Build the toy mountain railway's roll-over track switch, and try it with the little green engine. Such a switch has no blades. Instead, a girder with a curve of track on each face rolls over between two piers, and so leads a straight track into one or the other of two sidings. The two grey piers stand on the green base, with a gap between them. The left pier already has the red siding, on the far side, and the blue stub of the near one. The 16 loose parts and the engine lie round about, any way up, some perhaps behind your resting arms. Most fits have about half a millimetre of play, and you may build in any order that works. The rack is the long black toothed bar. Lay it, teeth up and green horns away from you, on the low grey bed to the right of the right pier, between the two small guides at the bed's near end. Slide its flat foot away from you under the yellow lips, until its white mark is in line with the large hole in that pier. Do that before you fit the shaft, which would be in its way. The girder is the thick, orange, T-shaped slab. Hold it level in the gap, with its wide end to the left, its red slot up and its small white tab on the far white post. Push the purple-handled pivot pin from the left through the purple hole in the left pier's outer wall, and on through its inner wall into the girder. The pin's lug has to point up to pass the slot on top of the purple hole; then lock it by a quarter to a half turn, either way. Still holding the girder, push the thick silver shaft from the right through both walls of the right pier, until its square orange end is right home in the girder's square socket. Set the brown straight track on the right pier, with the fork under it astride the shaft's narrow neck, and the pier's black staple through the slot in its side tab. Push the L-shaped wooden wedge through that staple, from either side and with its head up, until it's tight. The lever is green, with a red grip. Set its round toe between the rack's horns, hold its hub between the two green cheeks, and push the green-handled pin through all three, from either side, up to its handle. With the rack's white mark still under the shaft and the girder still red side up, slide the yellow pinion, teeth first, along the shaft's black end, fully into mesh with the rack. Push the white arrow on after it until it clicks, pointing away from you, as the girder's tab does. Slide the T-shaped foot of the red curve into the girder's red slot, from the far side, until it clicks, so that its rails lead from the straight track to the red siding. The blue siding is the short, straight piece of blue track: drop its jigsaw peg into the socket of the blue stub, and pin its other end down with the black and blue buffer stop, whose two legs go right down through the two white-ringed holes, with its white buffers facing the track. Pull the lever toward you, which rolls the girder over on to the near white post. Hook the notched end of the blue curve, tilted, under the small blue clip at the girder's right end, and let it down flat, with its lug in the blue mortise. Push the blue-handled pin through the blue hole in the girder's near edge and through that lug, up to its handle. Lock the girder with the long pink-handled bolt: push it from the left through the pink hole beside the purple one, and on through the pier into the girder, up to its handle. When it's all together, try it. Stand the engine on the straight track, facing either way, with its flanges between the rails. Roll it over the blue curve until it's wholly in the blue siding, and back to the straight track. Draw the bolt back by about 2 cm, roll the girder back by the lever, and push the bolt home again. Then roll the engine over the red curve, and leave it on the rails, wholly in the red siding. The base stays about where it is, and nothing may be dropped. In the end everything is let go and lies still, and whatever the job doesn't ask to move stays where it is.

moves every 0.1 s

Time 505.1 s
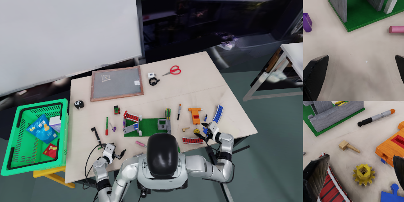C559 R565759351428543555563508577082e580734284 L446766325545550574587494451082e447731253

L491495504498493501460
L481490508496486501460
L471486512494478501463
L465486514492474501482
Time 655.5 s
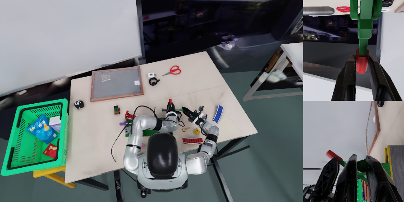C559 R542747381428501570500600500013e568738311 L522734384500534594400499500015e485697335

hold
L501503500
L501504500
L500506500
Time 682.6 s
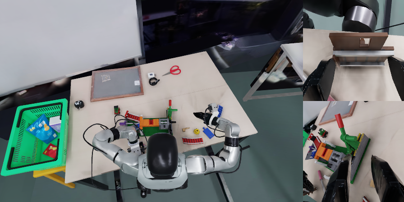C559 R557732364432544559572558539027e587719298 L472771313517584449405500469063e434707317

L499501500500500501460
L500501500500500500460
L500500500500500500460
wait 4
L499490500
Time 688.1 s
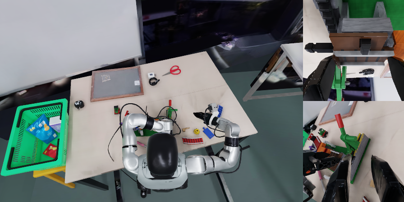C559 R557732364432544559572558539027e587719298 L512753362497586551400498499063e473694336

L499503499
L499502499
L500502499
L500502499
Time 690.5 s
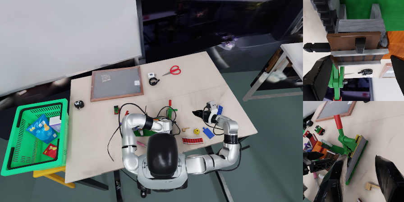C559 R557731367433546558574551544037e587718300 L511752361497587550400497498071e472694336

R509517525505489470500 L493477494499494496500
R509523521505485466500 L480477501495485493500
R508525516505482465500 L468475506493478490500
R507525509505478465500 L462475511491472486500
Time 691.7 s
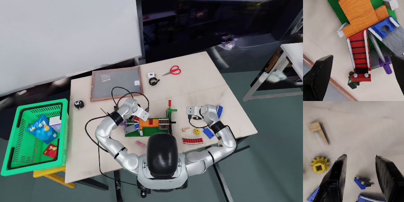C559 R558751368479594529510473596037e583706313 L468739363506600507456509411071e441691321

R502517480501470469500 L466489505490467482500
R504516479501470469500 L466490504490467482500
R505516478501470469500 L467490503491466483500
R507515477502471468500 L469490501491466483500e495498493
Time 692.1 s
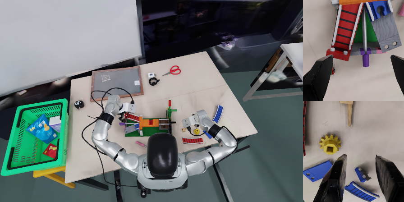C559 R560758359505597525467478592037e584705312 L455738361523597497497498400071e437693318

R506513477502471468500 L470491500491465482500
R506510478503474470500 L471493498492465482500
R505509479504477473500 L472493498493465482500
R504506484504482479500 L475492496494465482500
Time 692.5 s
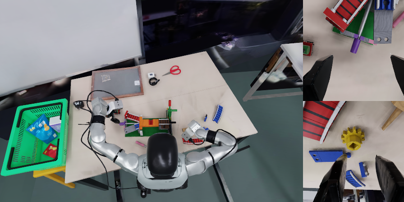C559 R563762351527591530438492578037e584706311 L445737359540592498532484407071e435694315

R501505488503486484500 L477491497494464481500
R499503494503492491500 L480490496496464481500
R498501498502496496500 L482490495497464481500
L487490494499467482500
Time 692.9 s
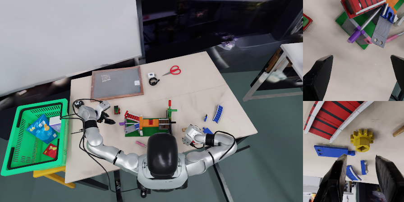C559 R564764348536586536429500571037e584708311 L436735354558580515566465434071e432694310

R497500501 L493491496500470484500
R497500502 L500491498502478488500
R497500502 L505493500502484490500
R498500501e499495503 L505495502502492495500
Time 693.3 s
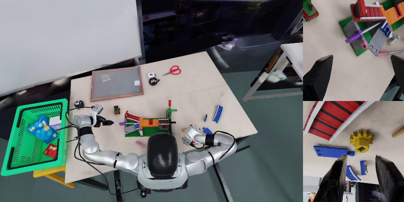C559 R564764348536586536429500570037e584708311 L435733352562572531576455452071e429693303

Re499495503 L504496504502497497500
L502497505
R501502497 L501497505
L501496505
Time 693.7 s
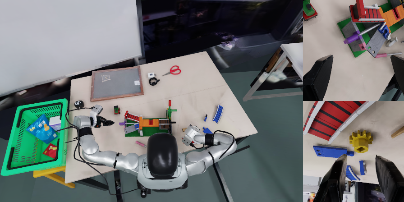C559 R563764348536586536429500570037e583707312 L436733352563571532575454453071e429693302

L501496504
L501497504
L501498503
hold
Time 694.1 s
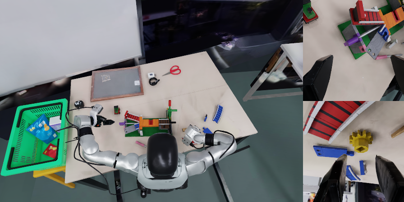C559 R563764348536586536429500570037e583707312 L436733353563570533576454453071e429693302

hold
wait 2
R502507503
R504513506
R506515506
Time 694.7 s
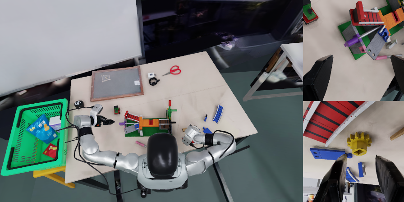C559 R564766349535586537428499570037e583708312 L436733353563570533576454453071e429693302

R507513505
R506511504
R505510504
R504509503
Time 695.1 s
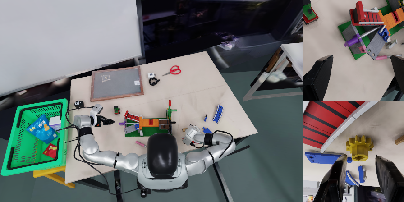C559 R565769351535586537428499570037e583709313 L436733353563570533576454453071e429693302

R504509503
R504509502
R504508502
R503506501
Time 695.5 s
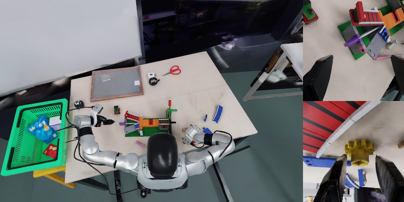C559 R566771352535586537428499570037e583710313 L436733353563570533576454453071e429693302

R503504501
R502503500
R502502500
R501502499
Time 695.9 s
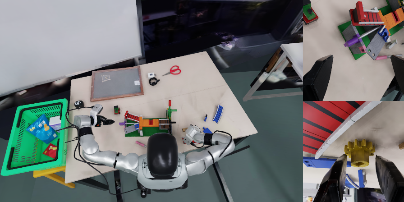C559 R566772352535586537428499570037e583710313 L436733353563570533576454453071e429693302

R501502499500501500462
R501502500500501500462
R501501500500501500477
R501501500500500500479
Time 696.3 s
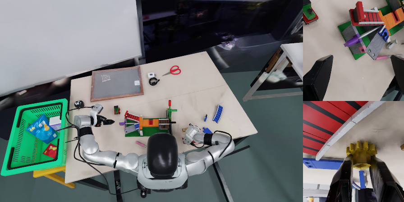C559 R566772352536586537429499570022e583711313 L436733353563570533576454453071e429693302

R500500500500500500479
R500500499500500500479
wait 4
R500490499
R499480498
R494478500497499503490
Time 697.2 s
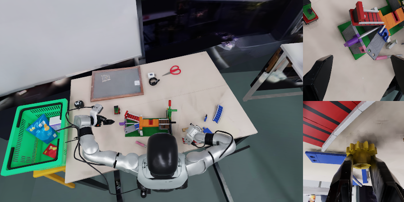C559 R567769351536586536429500571022e583709312 L436733353563570533576454453071e429693302

R489481502494498505490
R488487502491498506490
R488489503491498507490
R489492505489499510490
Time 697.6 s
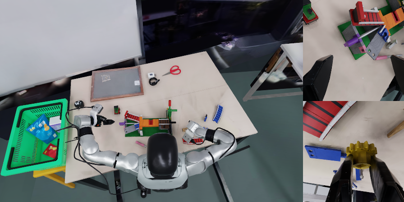C559 R563764351529592528427502569022e583705313 L436733353563570533576454453071e429693302

R487493506487499513490
R483494508486500522490
R479494509485501529490
R476492511487502536490
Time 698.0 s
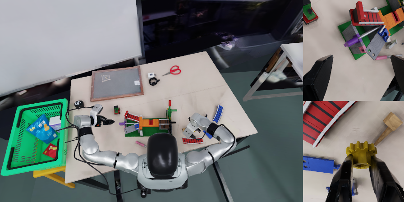C559 R558764353505599509428497569022e582703315 L436733353563570533576454453071e429693302

R475489513490503540490
R474488513495504543490
R476487513499506544490
R477485514504508544490
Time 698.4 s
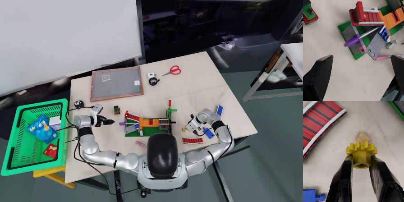C559 R551763355458591501440472575022e581708315 L436733353563570533576454453071e429693302

R478483515508509543490
R481481516511511541490
R483480517514513539490
R487481516514513532490
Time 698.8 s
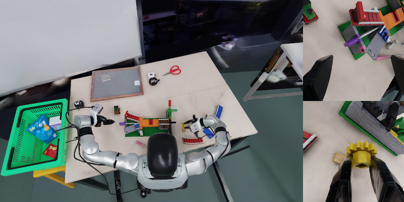C559 R544762357423562516471444577022e580718314 L436733353563570533576454453071e429693302

R489482515514512526490
R491484513512510519490
R492487510510509515490
R489491507507506510490
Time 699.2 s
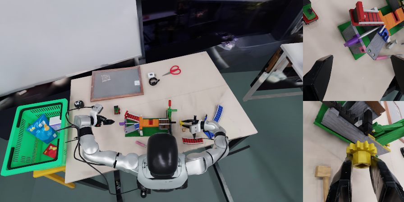C559 R541759360415542532494432573022e580723311 L436733353563570533576454453071e429693302

R484492506505504507490
R486492505504501504490
R492493504503501502490
R498493504
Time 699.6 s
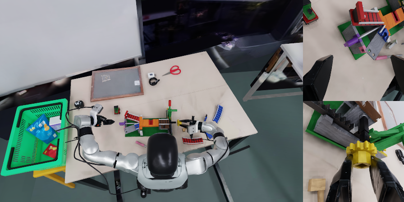C559 R538759360414538534498430571022e580723310 L436733353563570533576454453071e429693302

R499493503
R500494504
R500494504
R500494503
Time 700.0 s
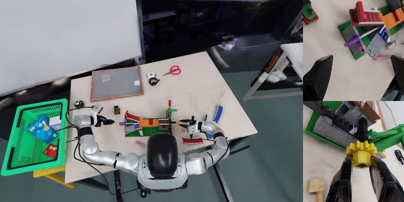C559 R537758361414537535498429570022e580723310 L436733353563570533576454453071e429693302

R500495503
R500497502
R499498501
hold
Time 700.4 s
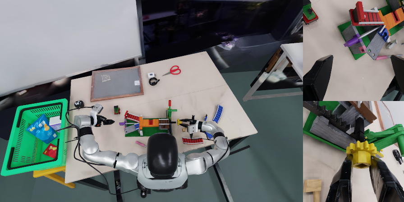C559 R537757361414536536499429570022e580723310 L436733353563570533576454453071e429693302

hold
R498499499
R496499498500500501490
R496500497
R496502496
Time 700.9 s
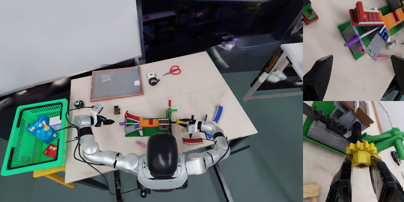C559 R536756361413534536500428569022e581722310 L436733353563570533576454453071e429693302

R496502497
R495503497
R494503498
R494503498
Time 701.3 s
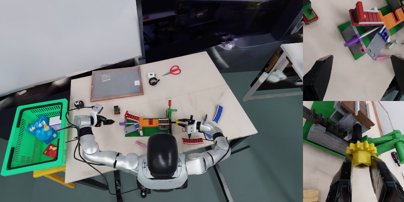C559 R535756361414535536500428570022e581722309 L436733353563570533576454453071e429693302

R493502498
R493502498
R492501499
R492500499
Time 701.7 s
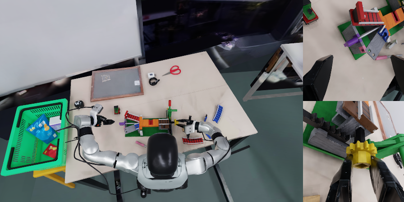C559 R532757360414536536499429570022e581722309 L436733353563570533576454453071e429693302

R495500499
R498500500
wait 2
R498500499500499501490
R498499499
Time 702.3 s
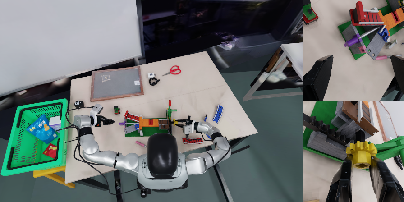C559 R531757360413535535500429570022e581722309 L436733353563570533576454453071e429693302

R495499499501499501490
R492499499
R489499499
R487499499
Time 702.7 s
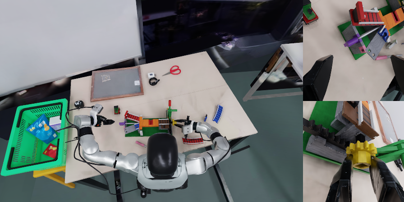C559 R529757360413535536500428570022e581722309 L436733353563570533576454453071e429693302

R491499499
R492499499
R492499499
R491499499
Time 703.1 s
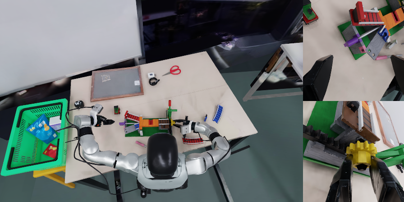C559 R527757360413535536500428570022e581722309 L436733353563570533576454453071e429693302

R491499499
R491499499
R491499499
R493499499
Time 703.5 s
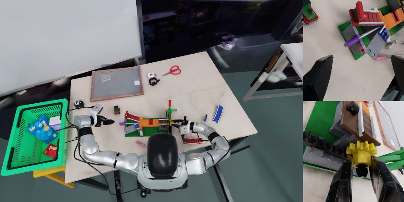C559 R525757360413535536500428570022e581722309 L436733353563570533576454453071e429693302

R495498499
R496499499
R496499499
R497499499
R497498499
R497498499
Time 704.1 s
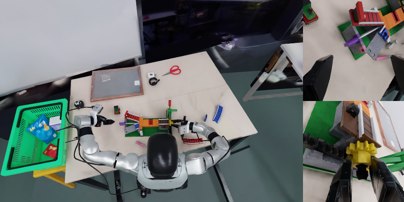C559 R524757360413535536500428570022e581722309 L436733353563570533576454453071e429693302

R498499499
R498499499
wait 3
R499499499500499501514
R500499499500499501508
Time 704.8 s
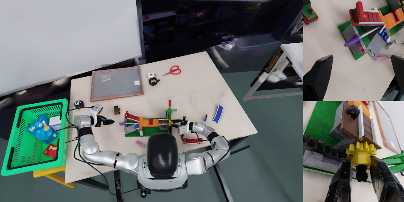C559 R524756360413534535500428569027e581723309 L436733353563570533576454453071e429693302

R500499500500500501505
R501502500
R501502500
R501502500
R501502500
R501502500
hold
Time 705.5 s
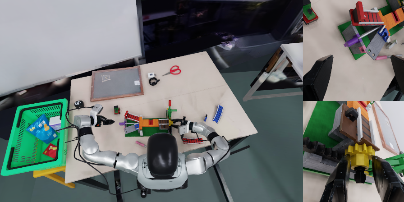C559 R524756360413533535500428569029e581723310 L436733353563570533576454453071e429693302

hold
hold
hold
hold
R509497497 L511496499497504502460
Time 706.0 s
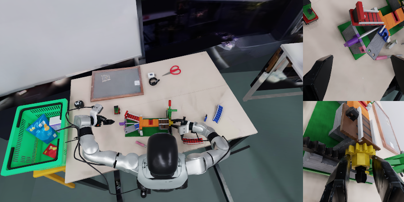C559 R524756360413534535500428570029e581722309 L436732353563570533575454453064e430693303

R518495494 L523492499494509504460
R526481494494501503500 L539494494489518510470
R530470498489503507500 L549500489486524514488
R536458505480507513500 L554509480487529517500
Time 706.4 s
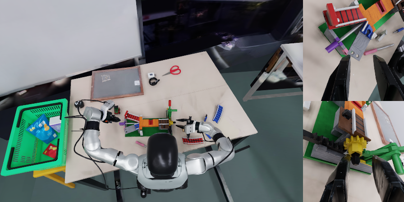C559 R531752358412534534502433574029e584718307 L448729353562577515569455443027e431691306

R537451508474509518500 L556516475489531518500
R542454512470511520500 L554524471496532516500
R543461512468512521500 L554528471501533514500
R541473512470512520500 L553534472508531508500
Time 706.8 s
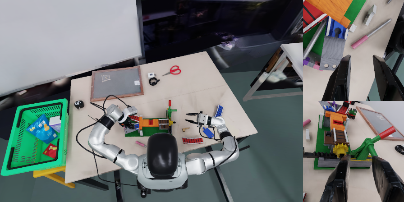C559 R545735360408525532524470592029e586711305 L470739343543589486547465419027e435690314

R539480511473511518500 L552538475513530505500
R531488509479509513500 L545535482516523500500
R525493508485507510500 L540531488518518497500
R515498505492505505500 L529524494515511496500
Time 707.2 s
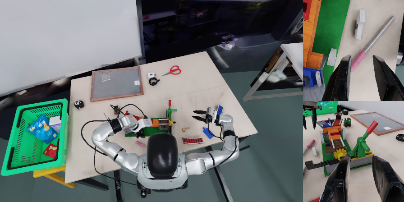C559 R553732362408519534534496594029e586710306 L482751337537592490526479406027e437694318

R510498504497503501500 L523519496512508495500
R507498502 L517514499510505496500
R507498502 L514513499509504496500
R506499503 L513513499508504497500
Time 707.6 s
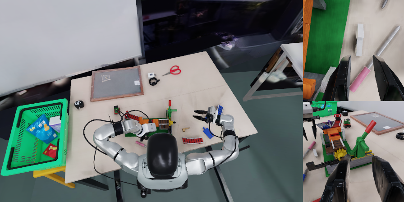C559 R555731363408518534535500594029e586710306 L489757336541591498519490402027e437698320

R505499503 L512514499508504497500
R504499502 L511514501509503497500e500517502
R502499501 L509514501508503497500e499517501
R502500500 L507506503507502498500
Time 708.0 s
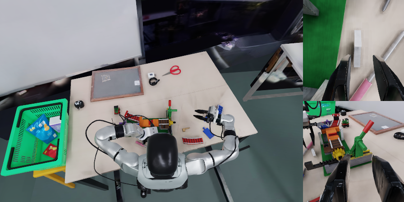C559 R556731364408518536536499593029e586710306 L492764335544590504516496401027e437704320

L504500504505502499500
L502499501
hold
hold
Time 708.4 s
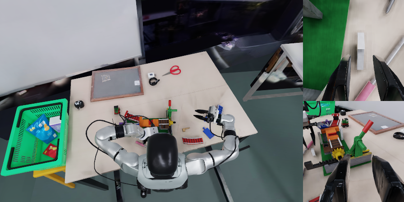C559 R556731364408518536536499593029e586710306 L493764336545589506516499401027e437704320

hold
L505507500
L508512501
L507513503
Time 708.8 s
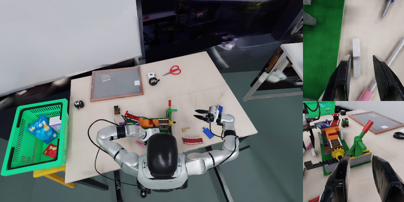C559 R556731364408518536536499593029e586710306 L495765335546589505513499401027e439706322

L504512504
L503511503
L503510502
L502509502501499500500
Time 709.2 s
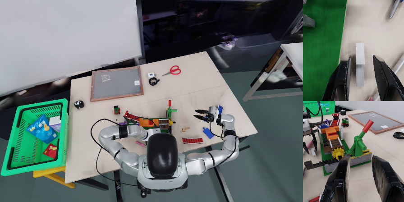C559 R556731364408519536536499593029e586710306 L497770336545589506514499401027e441709323

L502508502
L503508502
L502506502
L501505501
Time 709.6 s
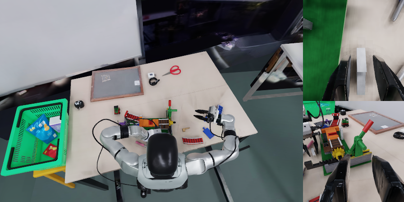C559 R556731364408519536536499593029e586710306 L498772336546589506514500401027e442711324

L500503501
L500502500
hold
hold
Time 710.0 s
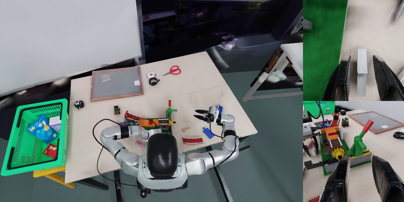C559 R556731364408519536536499593029e586710306 L498772337546589507515500401027e442711324

L499501500500500501474
L499501500500500501474
L499501500500500501488
L499501500500500501492
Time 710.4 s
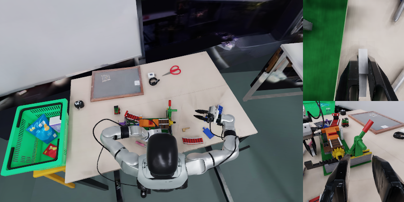C559 R556731364408519536536499593029e586710306 L498772337546589507514500401010e442711324

L499501500500500501492
L499501500500499500492
hold
hold
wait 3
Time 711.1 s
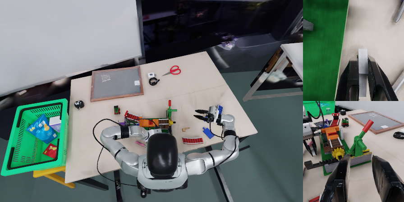C559 R556731364408519536536499593029e586710306 L499772337546589507515501401010e442711324

hold
R487498498499495504507 L497490499
R474496495497489508507 L496480499
R455492492500484515500 L502464506501501494492
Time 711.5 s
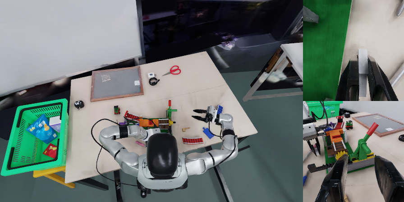C559 R551731363405514529530502595035e585712307 L496769338544589509516502401010e440709323

R442490490504483520500 L512455514502503487492
R436487489512494523500 L517448525505503479492
R436485490518505524500 L523443533507504472492
R441483489521517521500 L522439540511502467492
